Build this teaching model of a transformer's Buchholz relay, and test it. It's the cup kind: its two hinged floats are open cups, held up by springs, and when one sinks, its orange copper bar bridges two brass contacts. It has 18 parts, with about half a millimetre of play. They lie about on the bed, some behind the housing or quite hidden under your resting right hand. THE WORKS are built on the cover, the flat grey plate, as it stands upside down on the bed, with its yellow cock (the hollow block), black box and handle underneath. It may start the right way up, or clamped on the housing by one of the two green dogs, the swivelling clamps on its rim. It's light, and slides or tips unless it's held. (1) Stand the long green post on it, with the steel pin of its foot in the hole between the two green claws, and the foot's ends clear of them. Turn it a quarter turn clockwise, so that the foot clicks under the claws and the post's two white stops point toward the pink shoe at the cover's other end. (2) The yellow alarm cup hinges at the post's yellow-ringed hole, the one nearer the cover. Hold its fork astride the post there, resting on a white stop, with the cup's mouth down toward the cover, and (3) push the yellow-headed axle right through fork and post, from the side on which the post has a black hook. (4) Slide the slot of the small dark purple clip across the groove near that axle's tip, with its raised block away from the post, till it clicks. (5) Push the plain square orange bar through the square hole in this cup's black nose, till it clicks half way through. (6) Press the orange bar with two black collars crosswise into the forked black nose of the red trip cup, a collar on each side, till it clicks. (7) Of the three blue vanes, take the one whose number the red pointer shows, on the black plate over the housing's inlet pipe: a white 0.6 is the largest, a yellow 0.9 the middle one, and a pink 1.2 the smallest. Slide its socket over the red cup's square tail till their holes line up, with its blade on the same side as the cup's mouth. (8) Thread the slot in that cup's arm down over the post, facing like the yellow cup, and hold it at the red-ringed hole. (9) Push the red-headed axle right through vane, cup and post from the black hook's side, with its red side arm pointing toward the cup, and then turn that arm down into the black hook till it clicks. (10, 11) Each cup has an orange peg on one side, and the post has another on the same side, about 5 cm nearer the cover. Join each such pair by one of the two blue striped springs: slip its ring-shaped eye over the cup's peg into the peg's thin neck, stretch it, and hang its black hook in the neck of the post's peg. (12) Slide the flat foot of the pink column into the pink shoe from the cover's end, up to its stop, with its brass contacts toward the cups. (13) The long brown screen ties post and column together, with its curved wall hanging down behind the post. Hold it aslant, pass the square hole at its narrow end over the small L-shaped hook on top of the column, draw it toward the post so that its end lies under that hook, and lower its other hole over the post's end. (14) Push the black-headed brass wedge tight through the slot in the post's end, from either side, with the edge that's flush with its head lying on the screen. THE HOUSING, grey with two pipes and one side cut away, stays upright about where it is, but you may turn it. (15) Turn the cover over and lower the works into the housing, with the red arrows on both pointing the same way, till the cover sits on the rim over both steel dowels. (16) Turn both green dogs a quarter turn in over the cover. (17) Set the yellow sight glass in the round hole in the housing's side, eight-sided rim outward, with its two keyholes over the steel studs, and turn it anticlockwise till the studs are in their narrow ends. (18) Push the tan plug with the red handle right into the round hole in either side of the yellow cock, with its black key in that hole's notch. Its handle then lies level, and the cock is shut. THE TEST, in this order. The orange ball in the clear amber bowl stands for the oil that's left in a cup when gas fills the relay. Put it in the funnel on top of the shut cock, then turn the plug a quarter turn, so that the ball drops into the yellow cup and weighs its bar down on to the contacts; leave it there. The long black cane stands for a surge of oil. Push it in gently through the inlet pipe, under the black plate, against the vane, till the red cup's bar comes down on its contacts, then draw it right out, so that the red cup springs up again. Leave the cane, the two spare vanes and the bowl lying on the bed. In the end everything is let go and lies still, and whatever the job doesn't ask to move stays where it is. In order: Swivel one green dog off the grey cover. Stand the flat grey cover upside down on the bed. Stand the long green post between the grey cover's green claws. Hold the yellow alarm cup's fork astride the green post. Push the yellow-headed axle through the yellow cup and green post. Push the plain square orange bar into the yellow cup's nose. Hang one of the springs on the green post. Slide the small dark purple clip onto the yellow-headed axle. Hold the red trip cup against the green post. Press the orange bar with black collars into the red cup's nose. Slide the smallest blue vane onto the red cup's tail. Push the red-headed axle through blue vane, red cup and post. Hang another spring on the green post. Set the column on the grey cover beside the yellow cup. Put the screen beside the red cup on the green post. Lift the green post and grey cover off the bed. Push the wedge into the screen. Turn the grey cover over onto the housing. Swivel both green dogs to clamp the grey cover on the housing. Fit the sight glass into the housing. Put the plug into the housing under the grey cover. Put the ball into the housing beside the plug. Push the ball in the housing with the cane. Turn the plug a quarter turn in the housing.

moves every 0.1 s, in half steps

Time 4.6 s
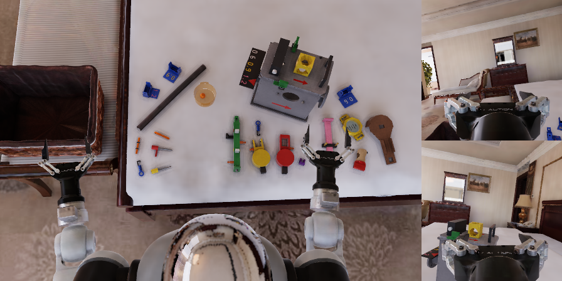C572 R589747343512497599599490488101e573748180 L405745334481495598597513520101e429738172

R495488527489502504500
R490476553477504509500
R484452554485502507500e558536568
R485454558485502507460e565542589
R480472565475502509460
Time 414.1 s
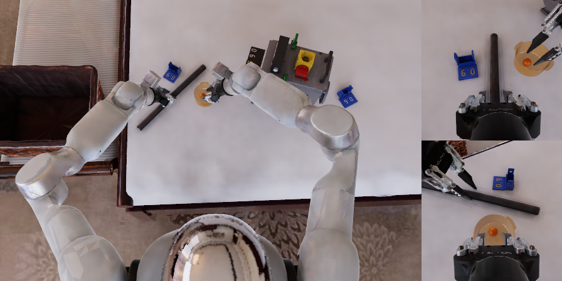C572 R500818398455587522547502588036e581708318 L471819398535584541575502434035e401729293

R490516502 L507512507e507488517
R492518500 L505512505e505482517
R494512499 L499506506
R494512499 L501506504
R492514502 L505508505
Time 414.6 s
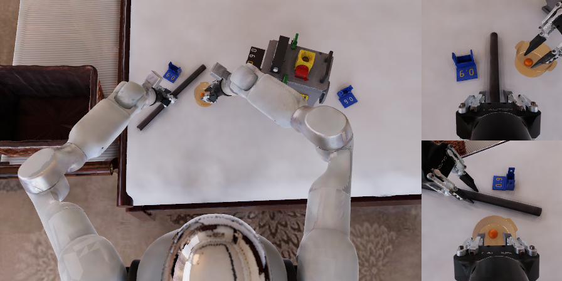C572 R498821398455587522548502588036e578710318 L473822399535584541575502434035e402727296

R494512499 L505508503
R498508498500500500465 L502504502500502500465e502486512
R500504498500500500465 L500502500500502500465e500486510
R500502498500500500476 L495498503500500502475
R500502498500500500480 L496498503500500502484
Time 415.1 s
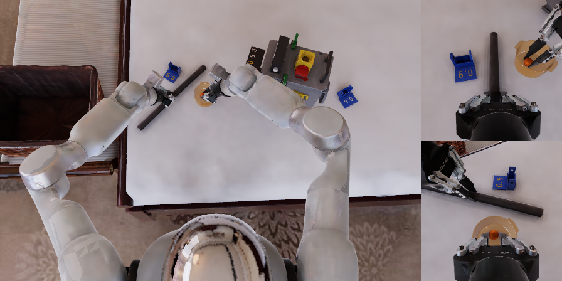C572 R497822398455587522547502588021e577711318 L473823400535584541574502433016e403726297

R500502498500500500480 L498500500500500500484
R500502498500500500480 L500500500500500500484
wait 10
R500484498 L500486500
R500466498 L500470500
R503434504502498500490 L499450506504502499490
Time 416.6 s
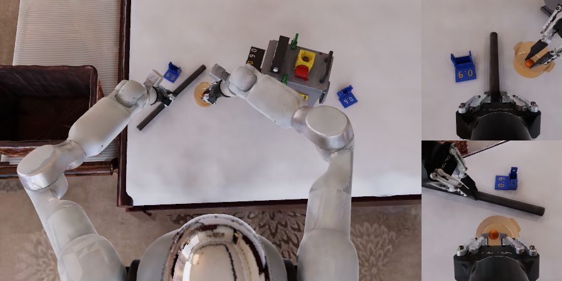C572 R498819397456587521547502588021e579708318 L473819399535585540574502433016e401724297

R506410509504496499490 L502440510508506500490
R521408512505488495490 L505456513513512502490e484462509
R531418510509480492490 L507472517515516501490e490466512
R539430513510480490490 L503486516515518503490
R540432508510480490490 L503486518517518503490
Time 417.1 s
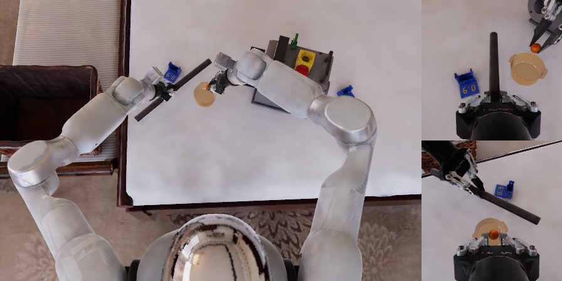C572 R504801397458589520535495594021e586695318 L475811402540580545565510425016e399719298

R540428508510478490490e518426498 L503488518516518501490
R540428508509478492490e516426497 L503488518516518501490
R545430511508478490490 L502488520517518503490
R547432511508478488490 L506486519519518502490
R545430510508478488490 L508486521519518502490
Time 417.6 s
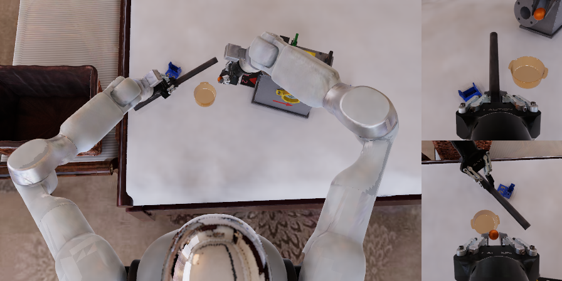C572 R514786397462591517514487598021e590680317 L477809406547573550552523418016e399718299

R545428510508476488490 L510488518516520501490
R547428509508476488490 L508488521518520500490
R545430510508478488490 L505488524519518502490
R545432510506480487490 L506490519517518503490
R547432509504480487490 L508486521517518503490
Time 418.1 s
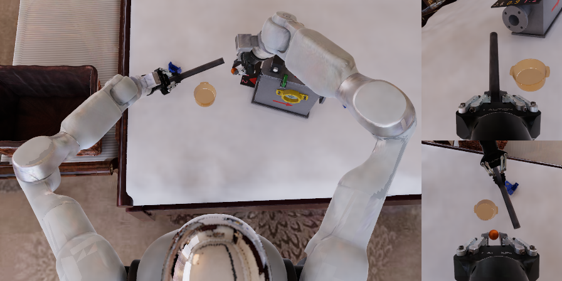C572 R526772397469594513491483598021e592668315 L480806410555565552536537415016e401718301

R547430513506480487490 L506488521517518503490
R531452510504488491490 L503492516511510502490
R532454508502488491490 L503494516513510502490
R544450504501484485490 L507488517517516503490
R551434512503482483490 L508490519517516505490
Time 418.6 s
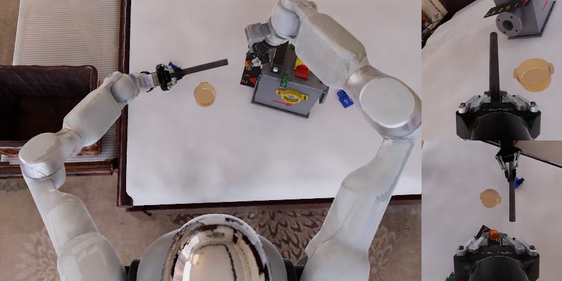C572 R536760397477597510475484595021e592660313 L482804414561559552524549416016e404718303

R531452510502488491490 L503492516511510502490
R537456511502490489490 L505490515511508506490
R552454504499486484490 L506490519515510513490
R557442509499484484490 L512484522517514513490
R534458509500490490490 L509488515512508508490
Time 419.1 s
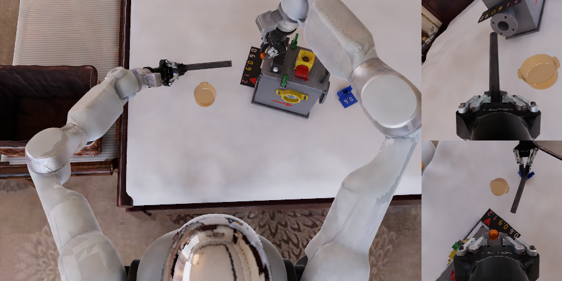C572 R547750398487599507462489592021e590655312 L485802417562558553513560421016e407717306

R543470510502492487490 L503490516512508508490
R558472503499486484490 L507490517514514509490
R570464504498484482490 L511484524518518509490
R542474508502490489490 L503490518511510506490
R544482508504488489490 L501492516511508506490
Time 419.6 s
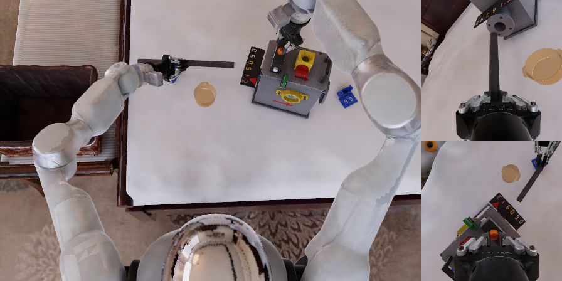C572 R560745398498600505450495587021e589652311 L486801421564556553500569427016e411716309

R560488502503482485490e498474488 L508488519516514509490
R567488501503484485490e498472488 L510486520516516509490
R545488503502490489490 L505490517509510506490
R535492501502492491490 L501494514509508504490
R537494503504492491490 L503492514509508504490
